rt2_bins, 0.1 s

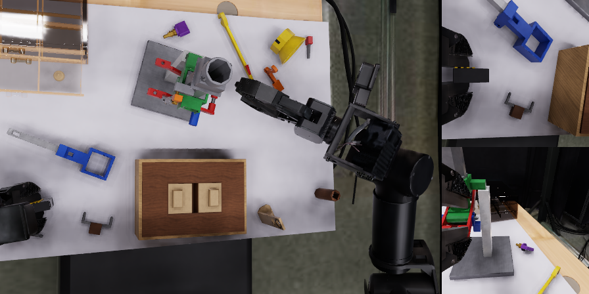R 420 -58 196, 45 76 -46, -13 -46 -88, 27. L 215 296 51, 8 -50 -86, -98 -17 1, 18. Camera 292 202 876, 4 -30 -95, -1 -95 30

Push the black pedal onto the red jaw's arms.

0 128 128 128 128 128 128 173 128 128 139 129 128 128 255
